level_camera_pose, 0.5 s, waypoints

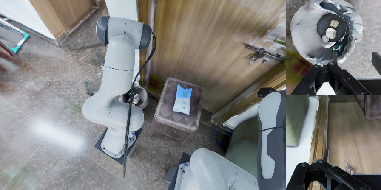R 507 536 244, 21 88 42, -86 -4 51, 87. L -184 1070 600, 14 99 1, -99 14 1, 62. Camera 1500, 0 89 45, 100 0 0
R627634311521588542414496551087 L454768400514599501401514501062

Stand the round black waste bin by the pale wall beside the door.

L454813402513599500401513500062
